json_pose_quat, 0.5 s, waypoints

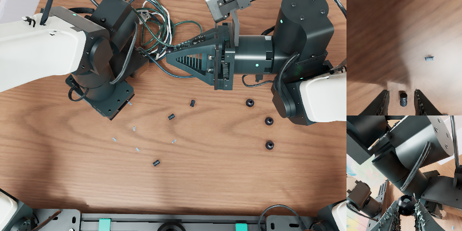R 252 1 188, 3 100 -5, 81 -5 -59, 14. L 235 127 27, 1 0 -100, -61 -79 0, 25. Camera -8 -9 685, 32 2 -95, 3 -100 -1
{"right": {"position": [0.252, 0.001, 0.188], "rotation": [0.610, -0.649, -0.319, -0.323], "gripper": 0.014}, "left": {"position": [0.235, 0.127, 0.027], "rotation": [0.001, -0.946, 0.325, -0.003], "gripper": 0.025}}

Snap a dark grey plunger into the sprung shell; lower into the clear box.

{"right": {"rotation": [0.610, -0.650, -0.318, -0.322], "gripper": 0.007}, "left": {"position": [0.227, 0.130, 0.011], "rotation": [0.002, -0.946, 0.325, 0.007], "gripper": 0.024}}
